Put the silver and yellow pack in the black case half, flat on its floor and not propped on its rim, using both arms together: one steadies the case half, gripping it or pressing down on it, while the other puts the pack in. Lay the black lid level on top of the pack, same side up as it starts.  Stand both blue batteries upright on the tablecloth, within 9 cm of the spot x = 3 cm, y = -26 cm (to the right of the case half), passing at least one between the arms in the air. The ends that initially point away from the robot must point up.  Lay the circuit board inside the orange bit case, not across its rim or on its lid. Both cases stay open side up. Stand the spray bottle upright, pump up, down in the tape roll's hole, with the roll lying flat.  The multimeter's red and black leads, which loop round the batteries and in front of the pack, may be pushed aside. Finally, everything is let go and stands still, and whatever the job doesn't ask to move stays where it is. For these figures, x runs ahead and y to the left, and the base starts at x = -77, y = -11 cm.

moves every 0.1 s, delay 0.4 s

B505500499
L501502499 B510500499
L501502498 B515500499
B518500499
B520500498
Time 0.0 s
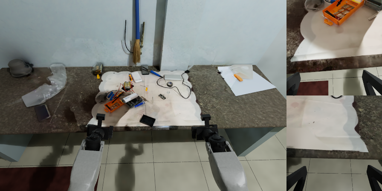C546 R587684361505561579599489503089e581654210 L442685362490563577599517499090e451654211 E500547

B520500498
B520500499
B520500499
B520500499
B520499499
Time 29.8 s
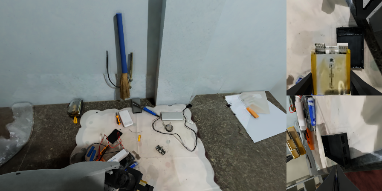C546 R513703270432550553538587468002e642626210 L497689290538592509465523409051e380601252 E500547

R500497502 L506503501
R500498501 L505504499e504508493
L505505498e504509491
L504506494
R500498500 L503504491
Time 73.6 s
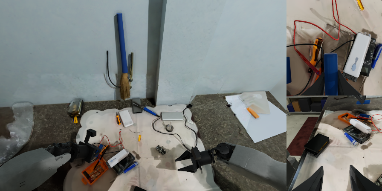C546 R538675307407534484484502599039e652606244 L446684325544581539584479450018e366592223 E500547

R468486510 L539492492507513493490
R472492505 L542491492508514493490
R482498501 L532491496507510495490
R483503497 L532491496506510494490
R481506496 L536491494508513494490e510515501
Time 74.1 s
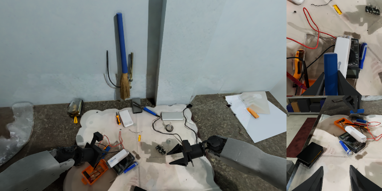C546 R528669312407534484484502599039e649609248 L455682322553575539575480437018e367593223 E500547

R484505496 L532492495506511495490e509515501
R487504497e491509499 L534492495506510494490
R489503497e491509498 L536494491507512494490
R492503497 L528495493506510495490
R496503497 L532492494506510494490
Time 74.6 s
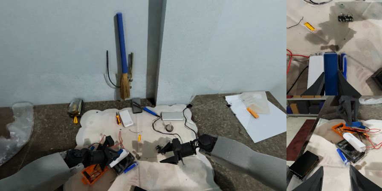C546 R518669313407533485484501599039e643613252 L474679320568564536556485419018e371600225 E500547

R499501498 L534490496508512494490
L530491497507510495490
L528492496505509495490
L525493496505509496490
L521493498505508497490
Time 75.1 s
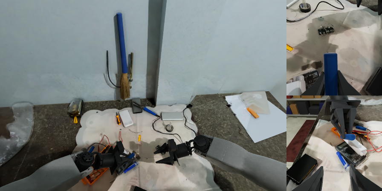C546 R514670313407533484484501599039e641615252 L488679315579555528539491408018e375607227 E500547

L519492498504506496490
L515493498503505497490
L512495498502504498490
L511494498502504498490
L510494499502504498490
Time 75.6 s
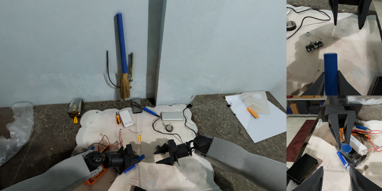C546 R514670312407533484484501599039e641616252 L499678313585548521526498403018e380612231 E500547

L509494498501504498490e506505500
L509494498501503498490e506505499
L509494499502502498490
L506496498
L503497498
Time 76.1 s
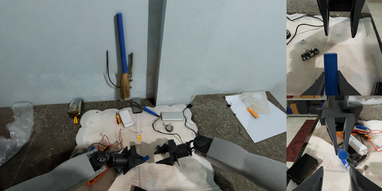C546 R514670312407533484484501599039e641616252 L503678312587546517519500402018e382614232 E500547

L501496499
L501496499
L501496500
L500497500
L500498500
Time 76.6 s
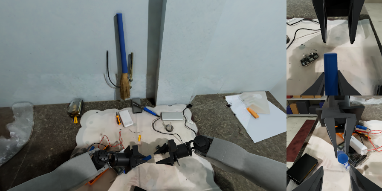C546 R514670312407533484484501599039e640616252 L505677312588545517517502402018e383616232 E500547

hold
L500498499
L500498500
hold
R497500501
R494501502
R487502504
R481503505
R481502504
R484501502
R490499502
R494499502
R497498502501499500469
R499497502501500500469
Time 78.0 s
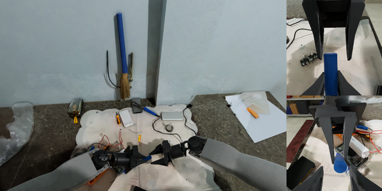C546 R507673312407533484483502599039e636619253 L505677312588545517517502402018e383616232 E500547

R500497503500500500483
R501497502500500500491
R500497502500500500491
R500497502500500500491
R500497501 L500498500500500500517
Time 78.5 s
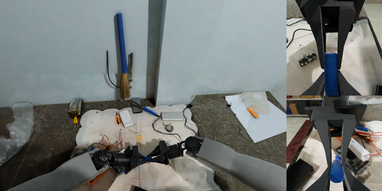C546 R506674313407533484484502599018e634620254 L505677312588545516517502401018e383616232 E500547

R500497501 L500498500500500500517
R500498501 L500499500500500500513
R500498501
hold
R500498500
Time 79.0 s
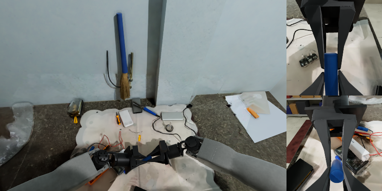C546 R506674313407533484483502599018e635620254 L506677312588544516517502401032e383615232 E500547

R500498499
R510494501 L490493498
R521490503 L479488496
R527493502501500495490 L466490499498496502500
R533500503503501488490 L457495502496493505500
R524502501503500489490 L466499501496493505500
R522503498503500488490e513488495 L468503501495491507500
R525509496503500484490 L466506505493488508500
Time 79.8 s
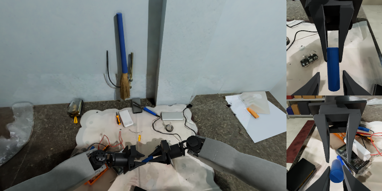C546 R510672313408534483483502598018e637618254 L500673312588544517518501402033e380612231 E500547

R518505495502500489490 L475504502495491506500
R519504495502500489490 L471505504495490507500
R525508497503500485490 L466505506493488508500
R521504498502500488490 L473503503495491505500
R523504499502500488490 L470504505495490506500e493489490
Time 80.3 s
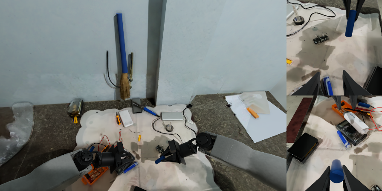C546 R522675312418555485483501598018e645611252 L484675314579554527535495406033e373603226 E500547

R526507498503500485490 L467506505493488508500e494490490
R519504497503499488490 L474506501494491506500
R519505497502500488490 L473506500494491506500
R524508497503500485490 L467507504493487508500
R519504497502499489490 L473504504495490506500
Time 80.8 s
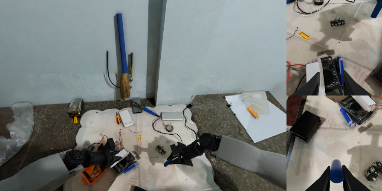C546 R533680311434574488483501599018e649606252 L470677319566565536554492416033e369598223 E500547

R518506498502500490490 L472503504495491506500
R519511499503500488490 L467505505493488508500
R514509498502500491490 L472505504495491507500
R509513498e499504495 L472503505495491506500
R509519500 L467506505493488507500
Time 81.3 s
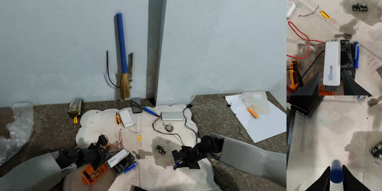C546 R543685309451587491483501599018e651603252 L458680320553575540569490428033e367594221 E500547

R507519498 L471505504495490506500
R505518493 L471504505495490506500
R501512496 L466506505493487508500
R500507500 L473504504495491506500
R500504500 L474505505495490506500
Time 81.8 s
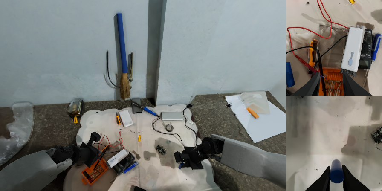C546 R550693310459591493484500599018e652603251 L443683324536584541582492443033e366592220 E500547

L469508505492487507500
L476505505494491506500
L484511508496493504500
R498499498 L486518509496493503500
R499499499 L491515508498495502500
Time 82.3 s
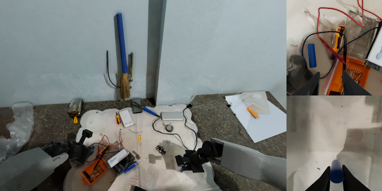C546 R551696309459591492484501599018e651604250 L428686326517592537593498462033e366593221 E500547

L498514507
L502515507e505506510
L501517507e506505512
L503512508
L502505511
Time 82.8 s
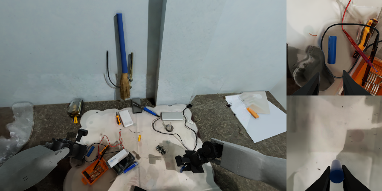C546 R551696309459591492484501599018e651604250 L421693329509594533596501471033e369598223 E500547

L502506507
L502506504
L503507502e502499508
L503506503e501497509
L500503506
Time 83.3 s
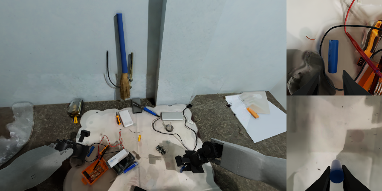C546 R551696309459591492484501599018e651604250 L421700332509594534596501471033e371601226 E500547

L498499508
L500499504
L503499501
L502499501
hold
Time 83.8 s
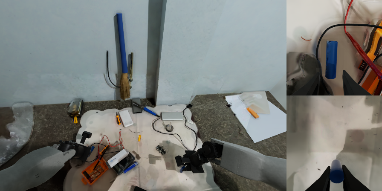C546 R551696309459591492484501599018e651604250 L421704332509594533596501471033e372602228 E500547

R500498500
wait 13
R500500500
R499502500
R499504500
R499506500
R499504499
R499503499
R499504499
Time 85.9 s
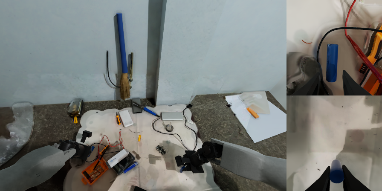C546 R551697309459591493484501599018e651605250 L422704333509594533596501471033e373602228 E500547

R499505500
R499505499
R499505499
R499505499
R499505499
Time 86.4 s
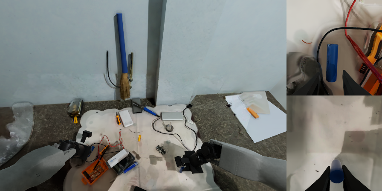C546 R551699309459591493484500599018e650605250 L422704333509594533596501471033e373602228 E500547

R499506499
R500500500
hold
hold
hold
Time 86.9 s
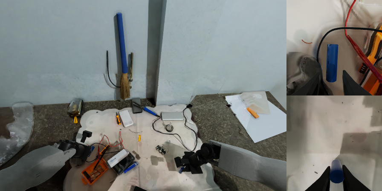C546 R551701309458591492483501599018e650606250 L422704333509594533596501471033e373602228 E500547

hold
L501500500
L501501501
L502503503500502500494
L503504504500503500494
L502503503
L502504502499501500500e501496508
L502505502e501496509
L500501505500501500500
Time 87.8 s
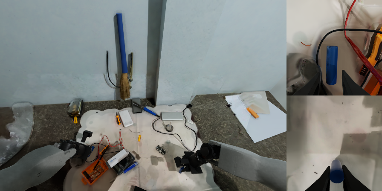C546 R551701309458591492483501599018e650606250 L422706334510594533595501469027e373603229 E500547

L500499508
L500503504
L501505501
L502505500
L502506501
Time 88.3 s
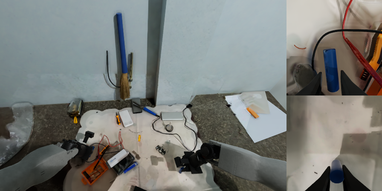C546 R551701309458591493483500599018e650606250 L423708335510594532594501467027e374603232 E500547

L502504502
L502503502e500497506
L502503501e500496506
L500502504
L500503503
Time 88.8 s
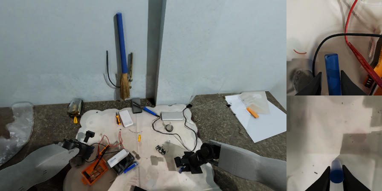C546 R551701309458591493483500599018e650606250 L423711336510594532595501467027e375605233 E500547

L501503500
L502502499
L500500500
hold
hold
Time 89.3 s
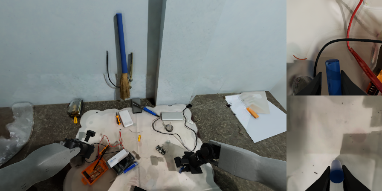C546 R551701309458591493483500599018e650606250 L423712337510594533594501467027e376604235 E500547

hold
R500500499500500500521 L500500497
R501500500500500500521 L500500495
R501496499499500500515 L500499494
R499490500 L498499494
R500483502 L499500494500500500481
R499477502 L498500495499500500481
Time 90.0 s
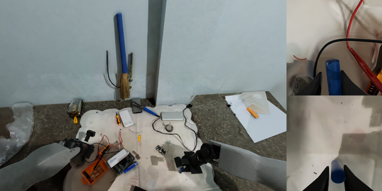C546 R551702309458591494484500599036e650606250 L423712337510594532594501467027e376604235 E500547

R500466503 L499494496499500500491
R503459505 L500489496499500500492
R503467505 L499490497500500500492
R502476505 L497480498e490483500
R502480502 L498470498501501500490e487477499
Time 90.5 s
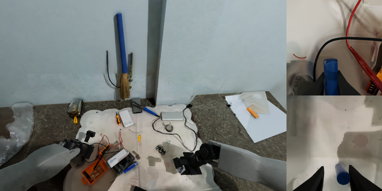C546 R549696307458590491483501598037e651605250 L423711337510594533594501467017e375603235 E500547

R502485501 L504461499503506497490
R499490500 L506457503506508496490
R501495502 L508459500506508495490
R502495502 L515466495505509495490
R502495502 L520469494506510495490
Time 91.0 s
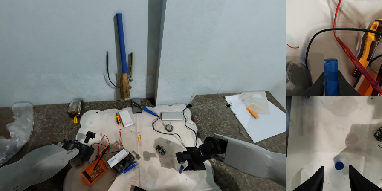C546 R549685308458590492482501598037e654601250 L427703333515594532593498463017e371598233 E500547

R502496502 L521472494506510495490
R497493503499500504500 L525479492506511493490
R492491504499500507500 L528485491506512493490
R493493503500500506500 L521492492504508495490
R491493502499500509500 L524494491504508495490
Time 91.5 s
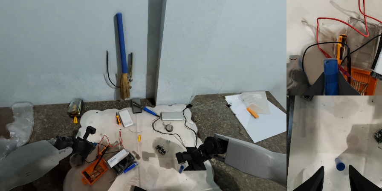C546 R549685308458590492483501598037e654600250 L436686332530588538585494448017e366590230 E500547

R486491501497500513500 L530494491505510494490
R488492502497500512500 L530495490505509494490
R486491504498500512500 L533497489504509494490
R484489503498500514500 L537496489505511493490
R486491502498500513500 L534496490505510493490
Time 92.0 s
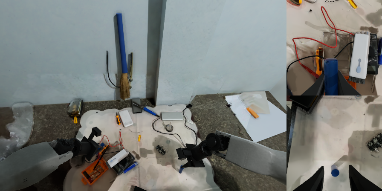C546 R545680310447584490483500598037e654600250 L447682329543581539575492435017e366588230 E500547

R485491502497500513500e494511496 L534496490505509493490e507513499
R482489502497500514500e492513496 L535496489505510493490e508515499
R483491501497500513500 L534498487504509494490
R483493499497499513500 L536499486504510494490
R483491501497499514500 L537496488505511493490
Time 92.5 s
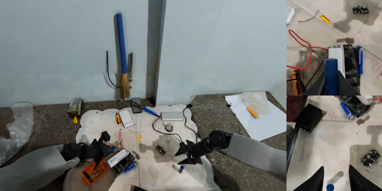C546 R540675314428568488484500599037e653603248 L464680325559572537560492421017e368592231 E500547

R485490503498500513500 L533495490504510493490
R484491502498500513500 L533496490504509493490
R483493500497500514500 L534496491506510493490
R484495500498500513500 L532496492505509494490
R482498498499500508500 L534495492504509494490
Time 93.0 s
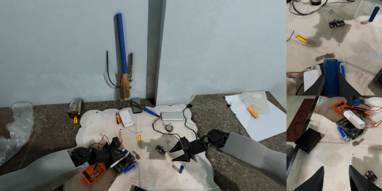C546 R532669316414549485483500599037e649608248 L481679318573561530543492410017e372599232 E500547

R482499498499500503500 L531495493505509494490
R483498499 L528495494505508494490e513516503
R487498499 L520496495503506496490e510512501
R487500498 L516497496502504496490
R487503497 L513499494501503497490
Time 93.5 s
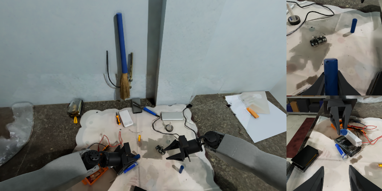C546 R525668316407534484483501599037e645613248 L496678314583551522527497404017e376606235 E500547

R486503496 L511500495501503498490
R487502496 L510498495501503498490
R491502498e492507498 L508498497
R492502498e493506498 L504498499
R492503497 L501499499
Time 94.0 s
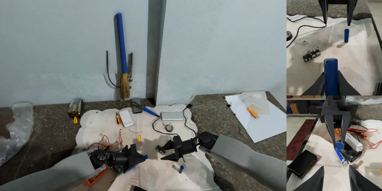C546 R519668315407533484483501599037e642616249 L504677313587546518519501402017e380610237 E500547

R491504495
R492503496
R495501498
R498500499
hold
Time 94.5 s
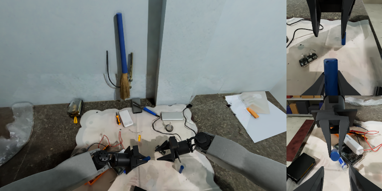C546 R515669315407533484483501599037e639618250 L506677312588545517518501402017e381612237 E500547

hold
hold
hold
hold
hold
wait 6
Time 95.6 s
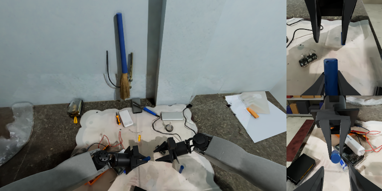C546 R514670315407533484483501599037e638620250 L506677312588545516518501402017e381612237 E500547

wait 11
R497500499
R494501498
R487503497
R482505496
R483504496
R486502496
R491500499
R495500500
R498499501500500501471
R500499500500500501471
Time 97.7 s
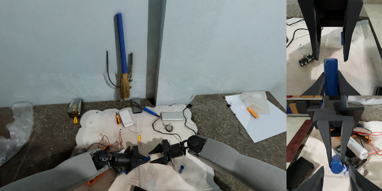C546 R507672313407533484483501599037e634622251 L506677312588545516518501402017e381612237 E500547

R500498500500500501485
R500497500500500500492
R500497500500500500492 L500498500
R500497500500500501492 L500498500
R500497500 L501498500500500500517
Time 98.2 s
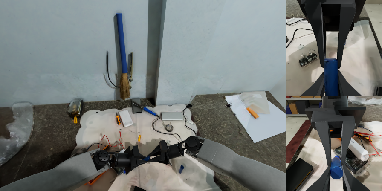C546 R506673313407533484483501599017e633623251 L506677312588545517518501402017e381612237 E500547

R500498500 L500498501500500500517
L500498500500500500514
R500498501
R500498500
R500498500
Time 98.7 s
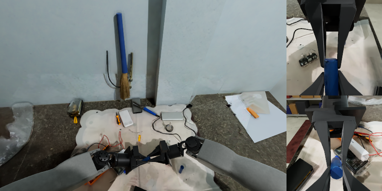C546 R506673313407533484483501599017e633623251 L506677312588545517518501402032e381612237 E500547

R500498500
R510494501 L491494499
R521489502 L481490497
R530494498501500493490 L489494508498496497500
R538503494503500485490 L500501522497491495500
R538509488504500480490 L517507524495489498500
R535508486504500480490 L529509518493490502500
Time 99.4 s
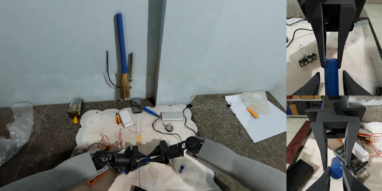C546 R507671312406531483483501598017e635622250 L504675311588544516517501402033e382612237 E500547

R521503492502500488490e513488492 L522503508495495502500
R521504492502500488490e511489492 L516501508495495505500
R528509489503501484490 L510504511492492511500
R518506486502499489490 L507501509495494508500
R521505489502499488490 L515496508496495506500e513510506
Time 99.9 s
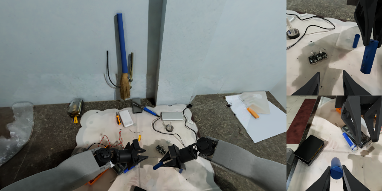C546 R522675307417554485483501598017e645614247 L508678320586545526532494405033e384615238 E500547

R530509492504501483490 L515501510493492510500
R519503493503500489490 L513500507495494507500
R521504491502500488490 L517499503495496506500
R529509489503500483490 L513503506492492510500
R529511488504500483490 L513504510491490513500
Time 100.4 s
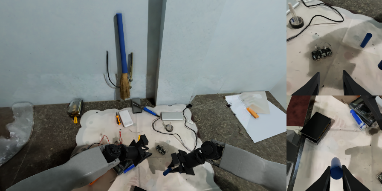C546 R533681301434574488483501599017e651608244 L510682327571563532548490413033e390619242 E500547

R524513489503500485490 L519499511492491511500
R520520495502500491490 L520499511493493513521
R514524499 L518502511494495515521
R509522501 L517503510494496516532e526493543
R507518500 L516502509495496516521e516471563
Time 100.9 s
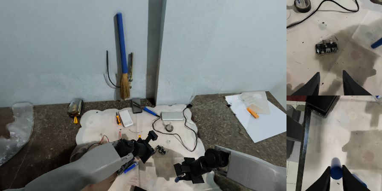C546 R545687295455589491483501599017e655604242 L516685329554578531561489422033e400625247 E500547

R503509499 L511510513496497516521e514465567
L505518522497496517511e522470561
R498498501 L504514521498497513506e518473551
R499498501 L510514516499498508500e518478541
R500498501 L510514514501499504500e515483530
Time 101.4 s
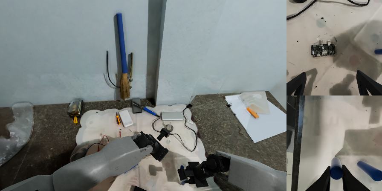C546 R552696295458590492484501599017e655604240 L523688330537589525567493426075e412628258 E500547

R500498501 L506510515
R500498500 L505506512
R500498500 L503509504e504488514
R500498500 L503507499e501483517
L503501502
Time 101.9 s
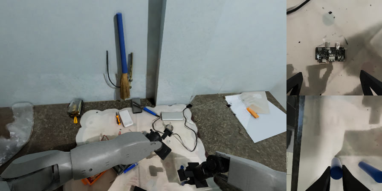C546 R551697295458590492483501599017e655604240 L526697337524594525570501429083e417619275 E500547

L505494514
L503500509
L504505502e505493508
L504506499e505493508
L503503499
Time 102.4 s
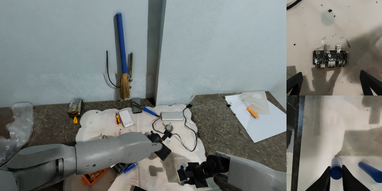C546 R551697295458590492483501599017e655604240 L526701338523594525571502429083e419616279 E500547

L503496505
L502495504
L502497502
L502497501
L502497501
